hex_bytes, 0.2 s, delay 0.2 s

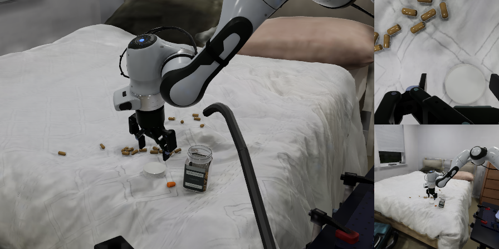R -91 616 1253, 4 97 26, 79 13 -60, 83. Camera 687, 0 39 92, 100 0 0

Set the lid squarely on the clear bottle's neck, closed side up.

7E080F7F27E876F82E0C7
